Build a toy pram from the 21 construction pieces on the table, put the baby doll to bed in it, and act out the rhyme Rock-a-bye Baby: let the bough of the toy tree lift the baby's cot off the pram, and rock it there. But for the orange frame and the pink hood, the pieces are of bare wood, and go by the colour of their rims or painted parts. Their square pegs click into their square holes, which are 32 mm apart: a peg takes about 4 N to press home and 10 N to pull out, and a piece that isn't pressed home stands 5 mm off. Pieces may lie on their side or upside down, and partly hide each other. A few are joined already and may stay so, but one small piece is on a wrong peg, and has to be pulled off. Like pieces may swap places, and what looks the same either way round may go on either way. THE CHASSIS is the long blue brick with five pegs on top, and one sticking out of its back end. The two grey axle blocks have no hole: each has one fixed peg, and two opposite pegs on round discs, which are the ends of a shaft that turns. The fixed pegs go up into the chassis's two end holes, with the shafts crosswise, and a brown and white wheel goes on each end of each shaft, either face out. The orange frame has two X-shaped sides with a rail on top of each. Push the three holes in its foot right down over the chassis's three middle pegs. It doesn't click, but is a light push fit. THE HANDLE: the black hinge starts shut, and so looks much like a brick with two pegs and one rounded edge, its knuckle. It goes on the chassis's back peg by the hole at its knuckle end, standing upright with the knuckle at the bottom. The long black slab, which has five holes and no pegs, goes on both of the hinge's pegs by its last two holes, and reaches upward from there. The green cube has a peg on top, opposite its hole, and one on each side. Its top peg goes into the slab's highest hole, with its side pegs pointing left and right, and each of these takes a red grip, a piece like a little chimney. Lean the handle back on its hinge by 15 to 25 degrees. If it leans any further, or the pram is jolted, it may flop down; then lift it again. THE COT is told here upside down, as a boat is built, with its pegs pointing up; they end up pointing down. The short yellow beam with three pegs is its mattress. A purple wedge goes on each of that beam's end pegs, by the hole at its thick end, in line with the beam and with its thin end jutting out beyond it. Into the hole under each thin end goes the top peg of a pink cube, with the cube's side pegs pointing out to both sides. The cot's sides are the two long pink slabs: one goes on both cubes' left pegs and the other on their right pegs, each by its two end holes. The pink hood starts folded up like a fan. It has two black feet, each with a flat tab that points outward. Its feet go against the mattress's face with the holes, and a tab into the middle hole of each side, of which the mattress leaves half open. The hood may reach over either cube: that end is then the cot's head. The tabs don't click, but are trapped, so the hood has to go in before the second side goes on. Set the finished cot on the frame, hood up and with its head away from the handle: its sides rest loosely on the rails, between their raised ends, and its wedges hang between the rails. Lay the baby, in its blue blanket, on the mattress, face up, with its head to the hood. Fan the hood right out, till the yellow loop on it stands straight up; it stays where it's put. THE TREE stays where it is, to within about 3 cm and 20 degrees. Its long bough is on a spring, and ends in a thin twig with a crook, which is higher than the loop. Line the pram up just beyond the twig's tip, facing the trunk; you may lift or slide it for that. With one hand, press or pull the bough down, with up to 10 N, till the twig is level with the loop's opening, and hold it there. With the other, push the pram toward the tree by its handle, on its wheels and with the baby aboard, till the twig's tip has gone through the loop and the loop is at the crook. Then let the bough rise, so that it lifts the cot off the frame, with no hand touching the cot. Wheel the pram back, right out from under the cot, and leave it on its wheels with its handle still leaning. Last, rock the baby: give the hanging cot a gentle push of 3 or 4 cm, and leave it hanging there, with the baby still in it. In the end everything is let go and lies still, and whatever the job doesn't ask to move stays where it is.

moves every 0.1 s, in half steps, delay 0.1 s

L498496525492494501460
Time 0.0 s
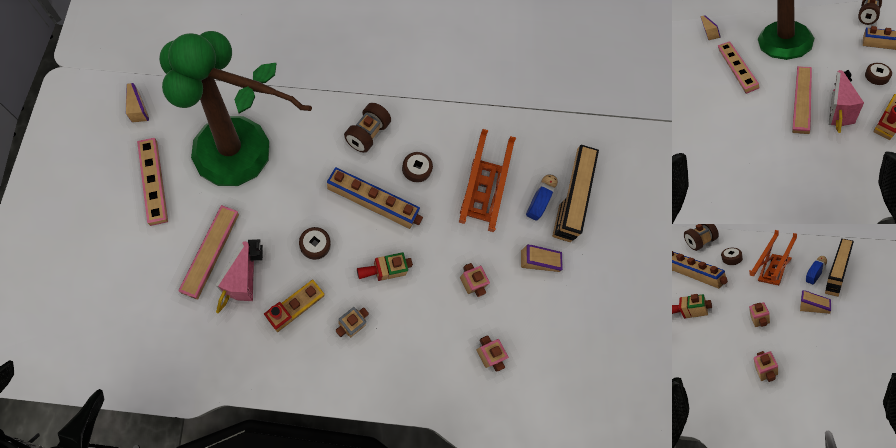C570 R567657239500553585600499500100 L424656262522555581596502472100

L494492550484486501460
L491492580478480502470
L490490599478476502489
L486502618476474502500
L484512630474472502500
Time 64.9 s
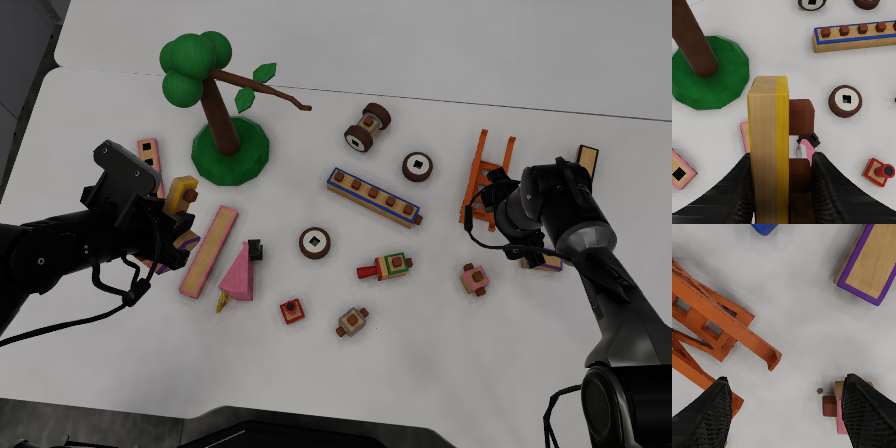C570 R568697319501599515528514405054 L453659312538578549581497441027

R603486484487560545500
R579498477486548541500
R560510472486540537500
R528530473486524525500
R506542477488512516500
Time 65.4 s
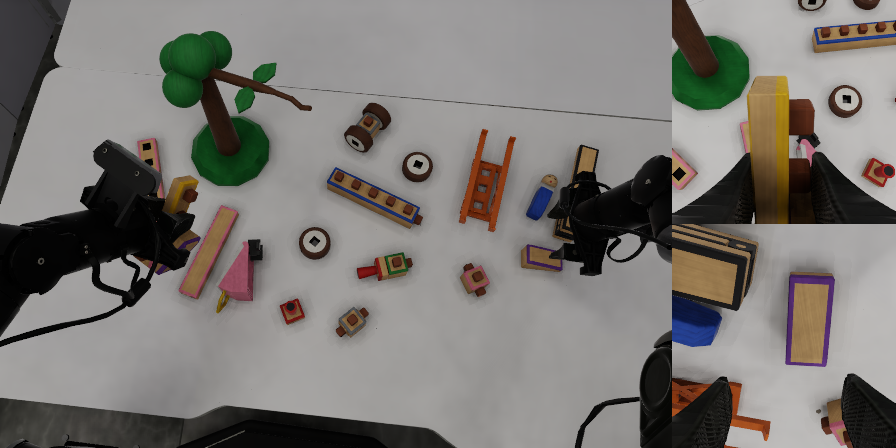C570 R586697315480598508489506401054 L453659312538578549581497441027

R498532486493504509500
R497518492497502507500
R498506498
hold
hold
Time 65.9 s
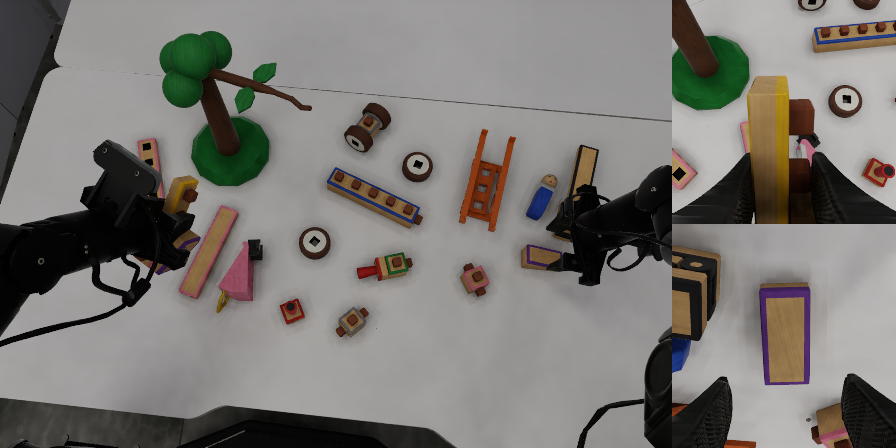C570 R586702313475597504486501401054 L453659312538578549581497441027

hold
hold
hold
hold
hold
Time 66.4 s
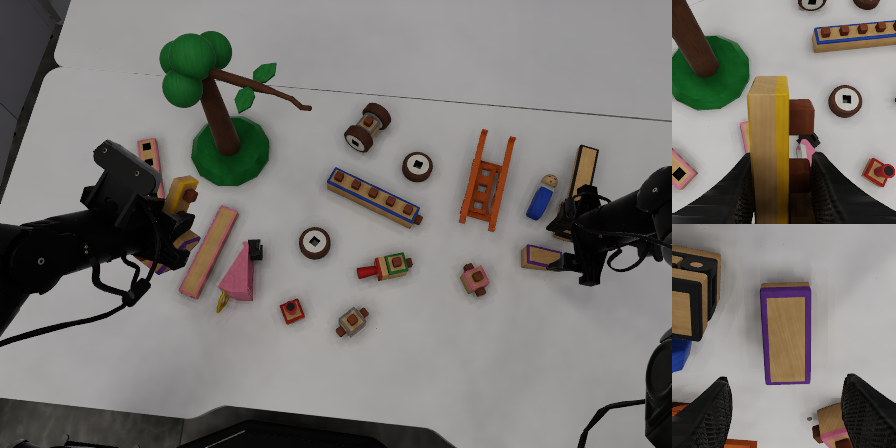C570 R586702313474597505485501401054 L453659312538578549581497441027

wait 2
R496510501498498500500
R492520501500496500500
R490528502
R490528502
R488532502
R488536502
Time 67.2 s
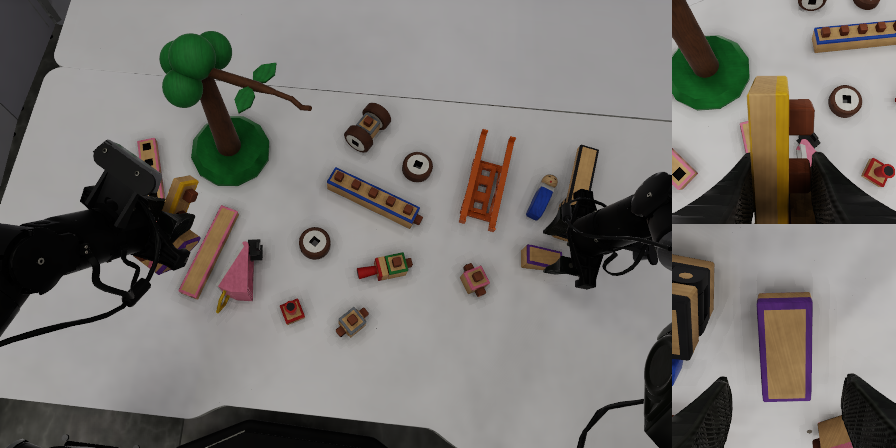C570 R586706312474597505485501401054 L453659312538578549581497441027

R486538502
R486534502
R486526502
R488518504
R490510504
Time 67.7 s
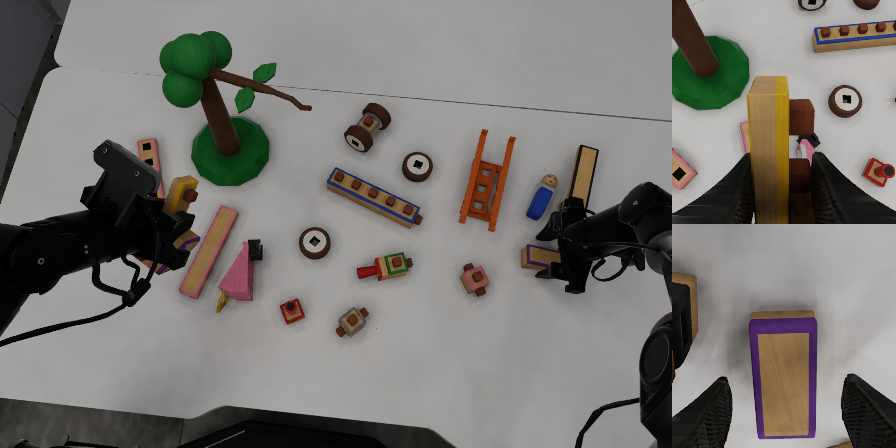C570 R585712312474597505485501401054 L453659312538578549581497441027

R490506502
R490502502498496500465
R490502502498496500465
R492500501500496500478
R492498503500496500489
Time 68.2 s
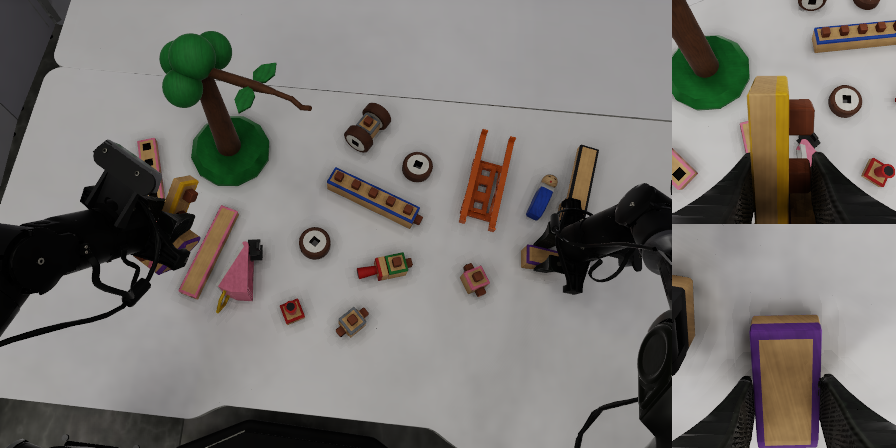C570 R585713313474597505485501401031 L453659312538578549581497441027

R494498503500498500489
R496500503500498500489
R498492500
R500486500
R502472500
